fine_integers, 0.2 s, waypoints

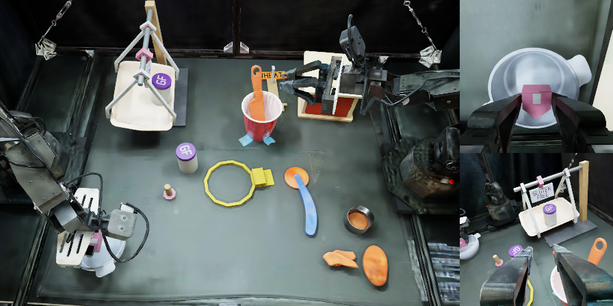R 89 -106 260, 25 96 -14, 94 -28 -20, 22. L -192 293 57, -2 -1 -100, -100 1 2, 36. Camera -427 -3 812, 52 1 -85, 3 -100 0
8931,-10557,25995,-15881,-9867,-11730,2197,-19247,29307,5739,21938,-22258,-105,3573

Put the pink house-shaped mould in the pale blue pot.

8926,-10570,25990,-15907,-9852,-11736,2234,-19234,29297,4543,21928,-22386,-112,0
